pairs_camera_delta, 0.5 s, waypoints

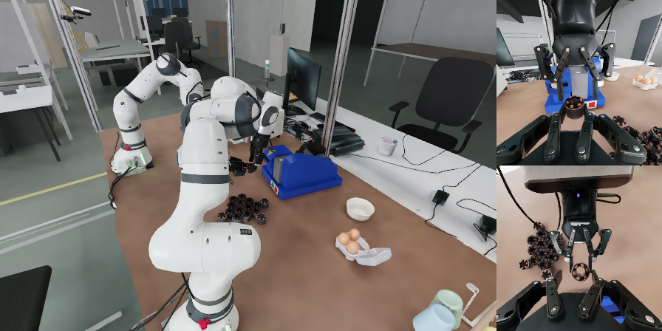R 22 -6 1265, -27 84 47, -22 -53 82, 68. L 7 14 1284, 93 14 33, 21 54 -81, 42. Camera 853, 0 -83 -55

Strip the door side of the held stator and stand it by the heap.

R: position x=+0 y=+1 z=+7 rotation rx=-0.1 ry=-0.4 rz=+0.9 grip=-1 | L: position x=+2 y=+1 z=+0 rotation rx=-0.1 ry=-0.2 rz=-0.1 grip=-40
